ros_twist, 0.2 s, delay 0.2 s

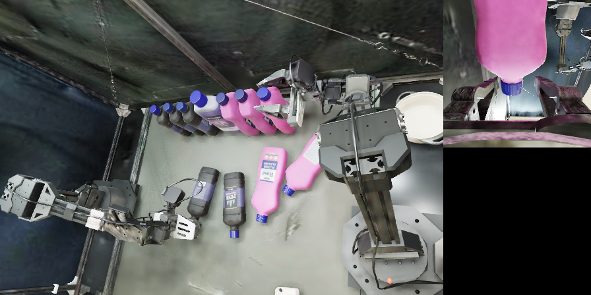R 316 -184 212, 1 99 13, -100 1 -2, 54. L -17 79 34, 21 1 -98, 9 100 3, 26. Camera 0 -500 823, 24 54 -81, 16 -84 -51

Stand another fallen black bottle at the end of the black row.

right_twist: {linear: {x: -0.012, y: -0.001, z: 0.023}, angular: {x: -0.13, y: -0.16, z: 0.04}}
right_gripper: {position: 0.054}
left_twist: {linear: {x: 0.009, y: -0.002, z: 0.060}, angular: {x: 0.03, y: 0.36, z: -0.01}}
left_gripper: {position: 0.000}
